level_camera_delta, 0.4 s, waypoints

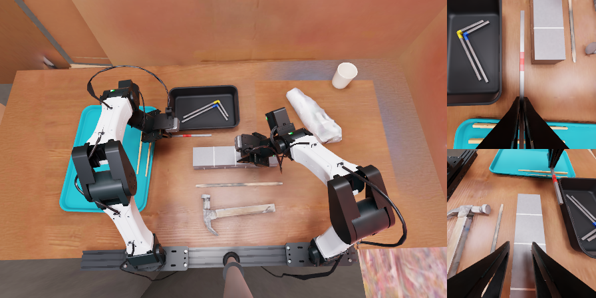R 45 814 282, -74 67 0, -3 -4 100, 34. L -202 817 360, 49 87 0, 1 -1 -100, 7. Camera 913, -1 94 35, 100 1 0

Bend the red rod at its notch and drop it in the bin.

R391483574493502517501 L500500500500500500493
